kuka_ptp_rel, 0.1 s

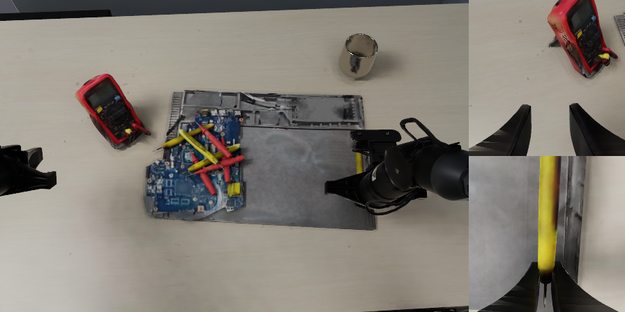R joints 19 92 -33 0 30 18, 243 -249 32, 17 -1 -98, -11 -99 -1, 8. L joints 19 61 -34 -51 38 67, 286 311 166, 72 -14 -68, -19 -98 0, 29. Camera -18 -3 715, 46 -2 -89, -4 -100 0

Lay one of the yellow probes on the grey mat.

R: PTP_REL {A1 0.07, A2 0.55, A3 0.35, A4 -0.06, A5 -0.89, A6 0.11}
R: GRIP(2.4)
L: GRIP(29.4)
